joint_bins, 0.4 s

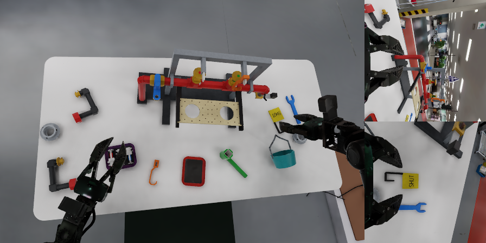R joints -17 -45 9 -98 -32 70 18, 504 -389 47, 48 15 -87, 31 -95 0, 72. L joints 37 34 11 -118 31 -7 -18, 420 267 179, 89 -44 -11, -44 -90 0, 29. Camera 306 191 850, 24 -17 -95, -7 -98 16

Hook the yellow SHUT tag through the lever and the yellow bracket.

123 138 139 145 139 113 124 190 128 128 128 128 128 128 128 81
